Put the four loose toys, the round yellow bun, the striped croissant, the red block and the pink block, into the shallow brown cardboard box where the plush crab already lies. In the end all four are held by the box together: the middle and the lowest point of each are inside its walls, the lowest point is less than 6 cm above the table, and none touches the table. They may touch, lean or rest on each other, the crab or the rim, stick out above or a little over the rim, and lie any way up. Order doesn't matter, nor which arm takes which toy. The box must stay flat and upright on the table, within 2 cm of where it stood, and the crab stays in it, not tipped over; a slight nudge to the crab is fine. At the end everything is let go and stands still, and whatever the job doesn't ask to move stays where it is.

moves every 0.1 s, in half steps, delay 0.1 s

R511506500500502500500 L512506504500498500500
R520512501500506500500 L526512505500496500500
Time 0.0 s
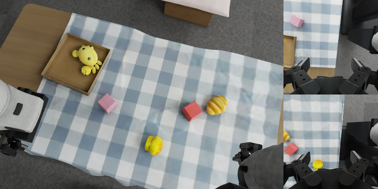C571 R552652249499600497476497403085e525564136 L430652280499600497477497403085e404564167

R548530501502514499500 L559528514500488500500
R571550501502522499500 L589544520499482498500
R598570499501528497500 L627568529497476499500
R613584498499532496500 L650586535495472498500
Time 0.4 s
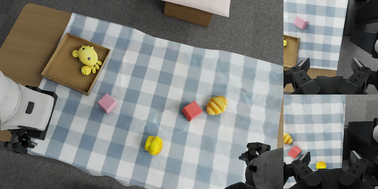C571 R557654249498600500470500405085e525563138 L436653282499600501483501402085e405563170

R606582496498530494500 L665596540493470498500
R593574497496528495500 L671598544491468499500
R568558498496522495500 L675594549490468497500
R549542499496516495500 L678592550490468497500
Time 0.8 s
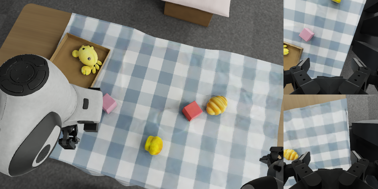C571 R571664249498600502457501410085e525560145 L458664287498600503497503400085e411558185

R532528499496510495500 L678592552490468495500
R521516498496506495500 L676594551492466497500
R516510496496504495500 L673594554493466498500
R514508497496502495500 L671596555496468500500
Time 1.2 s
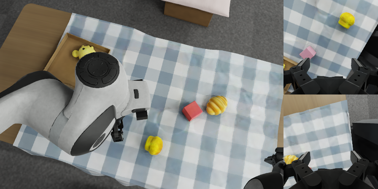C571 R575667249498600502453501412085e527559149 L484675292500600501514501401085e421557207

R514508497496502495500 L671596555496468500500
R514508497496502495500 L673598556496468501500
R512508498 L673598556496468501500
R508508499 L673598556496468501500
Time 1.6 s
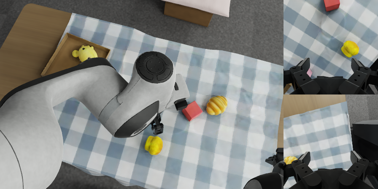C571 R575667249499600501453501412085e527559149 L508687298501600500530500405085e432564229

R506506500 L663596556499470503500
R503504501 L652592555500472504500
L626582550500476506500
L608570547500480506500
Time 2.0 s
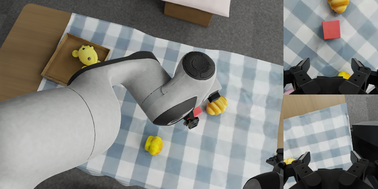C571 R576669249500600500452500412085e527558150 L532698303503600500544499410085e445577244

R501496502 L579552538500484506500
L555540532502488506500
L531526525502492506500
L513518518502496506500
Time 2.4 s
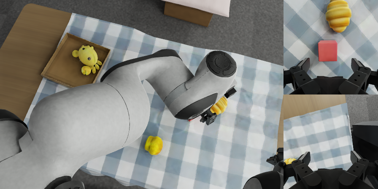C571 R577668249500600500452500412085e527558151 L544705307503600499550498414085e454587249

L503512514502498506500
L498510511503498507500
L499512509503498507500
L498514507502498506500
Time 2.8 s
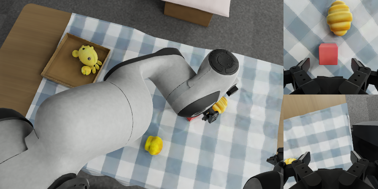C571 R577668249500600500452500412085e527558151 L545705308502600499551498414085e455589250

L502514506
L503512503
L501508504
hold
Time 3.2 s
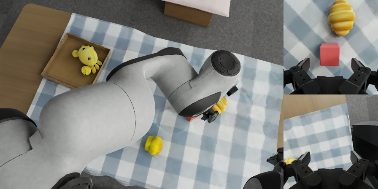C571 R577668249500600500452500412085e527558151 L545707309500600500552500414085e456590250

hold
L498496501
L499496498
L499496496
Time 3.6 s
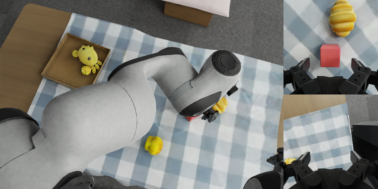C571 R576668249500600500452500412085e527558151 L545707309500600500552500415085e457591251

L497496497
L497498497
L497498497
L497498497
L497498497
L497498497
L497498497
L497498497
L497498497
L497498497
L497498497
L497510499
L500522500
L501538502
L505552507
L505558509
L510562509
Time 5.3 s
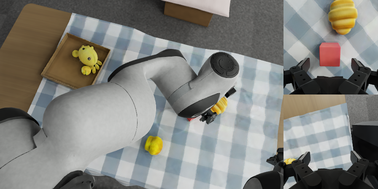C571 R576668249500600500452500412085e527558151 L544710308499600499552500415085e457591251

L508554505
L506544504
L507530506
L507520508
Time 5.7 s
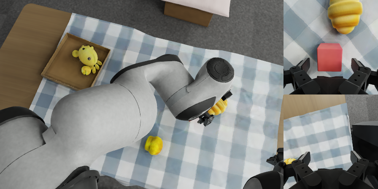C571 R576668249500600500452500412085e527558151 L544716308499600499552499414085e458594252

L510514509
L510514509
L509514507
L506512504
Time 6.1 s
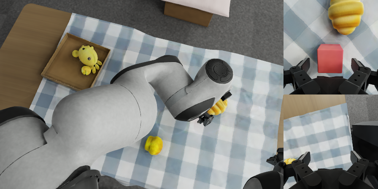C571 R576668249500600500452500412085e527558151 L544717308500600500552500414085e458594252

L506508504500500500460
L504504505500500500460
L504498505500500500460
L506496504500500500460
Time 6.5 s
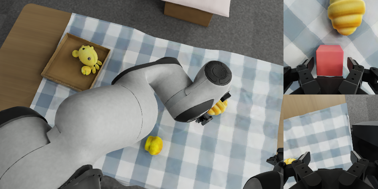C571 R576668249500600500452500412085e527558151 L544718308500600500552500414061e459595253

L504496505500500500460
L503498501500500500460
L500500500501500502460
L499502498499500503460
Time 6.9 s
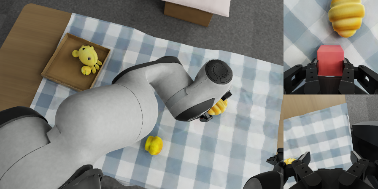C571 R576668249500600500452500412085e527558151 L545718309501600500552500414041e459595253

L499502498499500503460
hold
hold
hold
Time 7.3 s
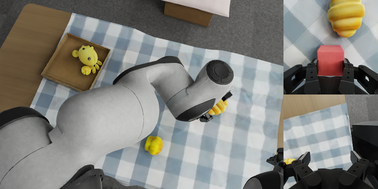C571 R576668249500600500452500412085e527558151 L545718309500600500552500414041e459596253

hold
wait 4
L497486499
L497472499
L479440506500498500490
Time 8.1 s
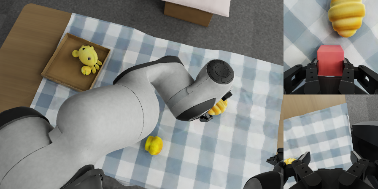C571 R576668249500600500452500412085e527558151 L545718309499600500552500414041e459595253

L460412509500494500490
L421402517499488498490
L385404523499482498490
L342432524497476497490
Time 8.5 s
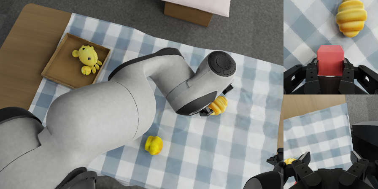C571 R576668249500600500452500412085e527558151 L542709314499600502554502416041e456591251

L314458522495470498490
L302478520494468496490
L303488517495470493490
L311492515495470493490
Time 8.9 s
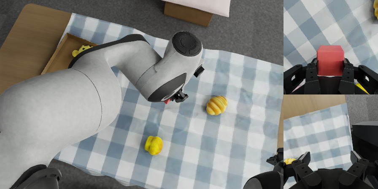C571 R576668249500600500452500412085e527558151 L517703323497600502566504425041e446582250

L315490515496472491490
L320488515496474491490
L322486517499474492490
L323486518499474492490
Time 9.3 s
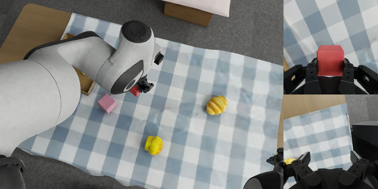C571 R576668249500600500452500412085e527558151 L489704330496600500577503437041e436576249

L325486520499472492490
L334486519499474492490
L340488518501474491490
L364490513501478491490
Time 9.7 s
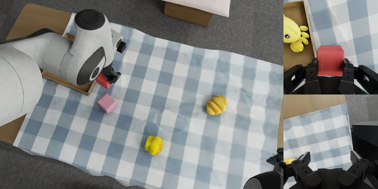C571 R576668249500600500452500412085e527558151 L462703338496600500586504450041e428573249

L387492507500482489490
L422506498500488489490
L449518490501492491490
L476524483501496491490
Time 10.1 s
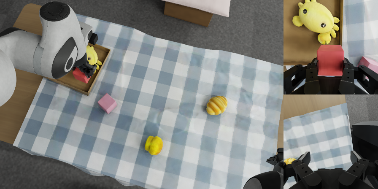C571 R576668249500600500452500412085e527558151 L444704342496600499591503459041e423573249

L493528481501498491490
L502522484501500491490
L503516486501500491490
L502510489501500491490
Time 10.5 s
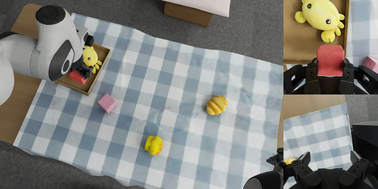C571 R576668249500600500452500412085e527558151 L442706342496600499592503460041e422573250

L502508489501500491490
L502506489501500491490
L502506489501500491490
L499516487502502493490
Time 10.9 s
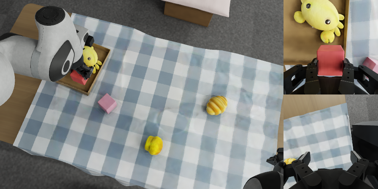C571 R576668249500600500452500412085e527558151 L442707342497600499592502460041e422573250

L498524490
L497534493
L499540496
L500542500
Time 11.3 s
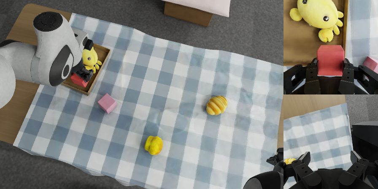C571 R576668249500600500452500412085e527558151 L442710340499600500592501460041e422574251

L501540502
L501532502
L501524504
L502512506
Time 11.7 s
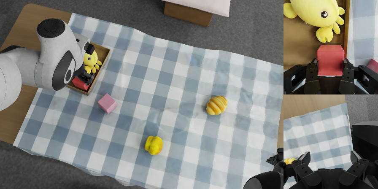C571 R576668249500600500452500412085e527558151 L442716339499600500592501460041e423576254

L500504506
L500500506
L501500508
L500500506
L500500506
L500500506
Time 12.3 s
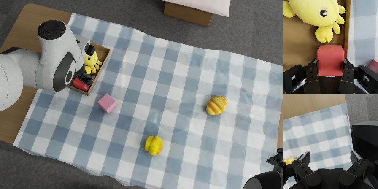C571 R576668249500600500452500412085e527558151 L442717339500600500592500460041e423577254

L502500506
L502500506
L503500503
L503502503
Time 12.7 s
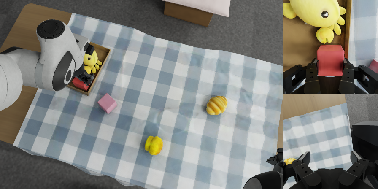C571 R576668249500600500452500412085e527558151 L442716340500600500592500460041e423577254

hold
hold
hold
hold
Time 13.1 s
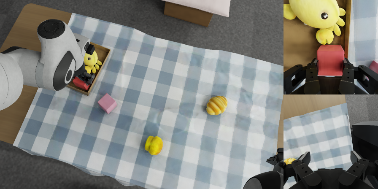C571 R576668249500600500452500412085e527558151 L442717340500600500591500460041e423577255

hold
hold
hold
L499498498498500501535
L499498498498500501535
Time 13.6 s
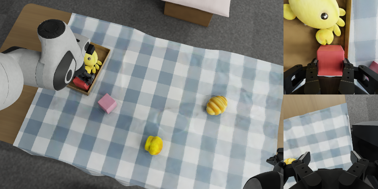C571 R576668249500600500452500412085e527558151 L442717340500600500592500460041e423577255

L499496498500500500535
L499496498500500500528
L500482494500500500515
L499468492
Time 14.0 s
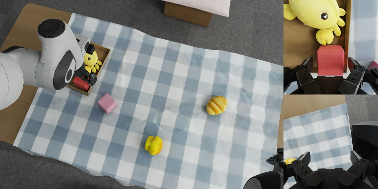C571 R576668249500600500452500412085e527558151 L442717340500600500592500460074e423577255

L500450489
L500434489
L520440484502502499510
L540452481502504499510
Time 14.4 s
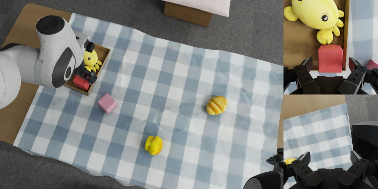C571 R576668249500600500452500412085e527558151 L442713341500600500591500460075e423576253

L582470473504508499510
L615486465504512499500
L650492456506514498500
L672494451508516499500
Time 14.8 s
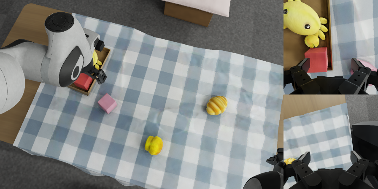C571 R576668249500600500452500412085e527558151 L454709339502600501589499454085e425574251

L681494452510516498500
L680496457512516498500
L675498465513516499500
L672504473513516499500
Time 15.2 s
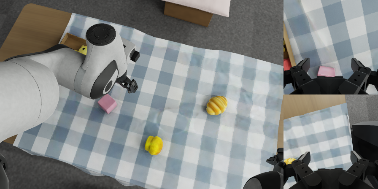C571 R576668249500600500452500412085e527558151 L483707330505600503583497445085e433574248

L671508477513518499500
L674512479515518499500
L676514480515518499500
L678514479515518499500
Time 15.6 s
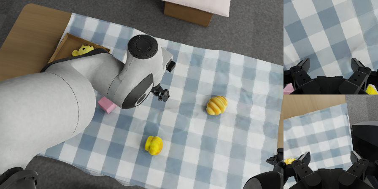C571 R576668249500600500452500412085e527558151 L510706323509599505577496436085e443578247

L681512480515518499500
L681510480513518499500
L677510482513518499500
L673510483513516499500
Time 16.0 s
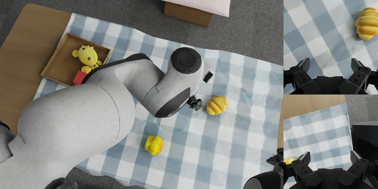C571 R576668249500600500452500412085e527558151 L537707317513599508569496428085e453585247

L652510489513514499500
L632510492511512500500
L599508501511508500500
L571506507510504503500
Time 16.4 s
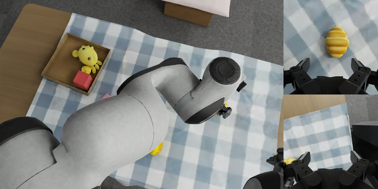C571 R576668249500600500452500412085e527558151 L560707312516598508562496422085e463593247

L541504512510502503500
L520502514508500503500
L509500512508498503500
L504500509508498505500
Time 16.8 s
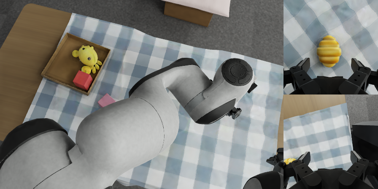C571 R576668249500600500452500412085e527558151 L566708312518598509561496421085e466598247

L503500507508498505500
L503500507508498505500
L504500505508498503500
L505500502
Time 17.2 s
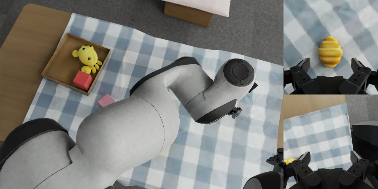C571 R576668249500600500452500412085e527558151 L566708313516598510561498421085e466599247

hold
hold
hold
L497500503
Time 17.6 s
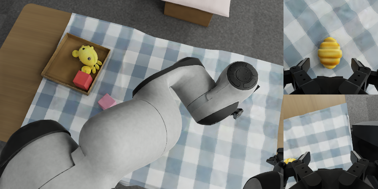C571 R576668249500600500452500412085e527558151 L567708313515598512562500421085e467599247

hold
hold
hold
hold
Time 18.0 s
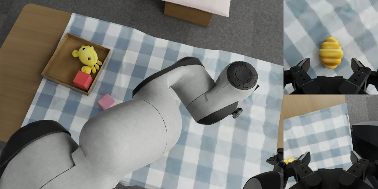C571 R576668249500600500452500412085e527558151 L567708314515598513562501421085e467599247

hold
L505516502
L511532506
L517552511
L523566515
L523568515
L520562514
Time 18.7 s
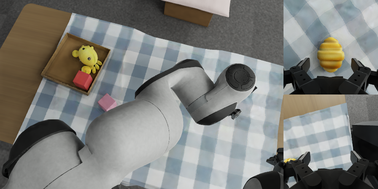C571 R576668249500600500452500412085e527558151 L568714314515598512562500421085e469603248

L512544510
L507528506
L504510505
L504498505
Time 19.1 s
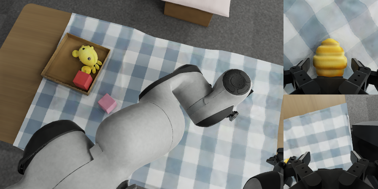C571 R576668249500600500452500412085e527558151 L569722315515598512562500421085e471609249

L504494505
L504494505
L501496504
hold
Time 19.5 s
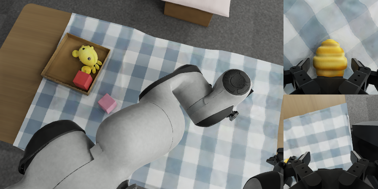C571 R576668249500600500452500412085e527558151 L569722315515598512562500421085e471609250

L501498502500500500460
L500498500500500500460
L500498500500500500460
L500500500500500500460
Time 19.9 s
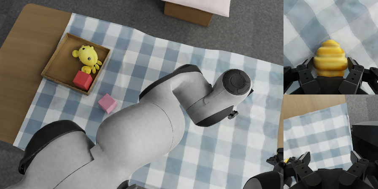C571 R576668249500600500452500412085e527558151 L569722315515598512562500421062e471610249

L499500498500500500460
L499500498500500500460
L499500498500498500460
hold
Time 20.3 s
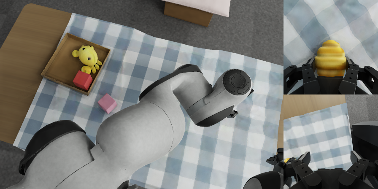C571 R576668249500600500452500412085e527558151 L569722315515598513562501421056e471610249

hold
hold
hold
hold
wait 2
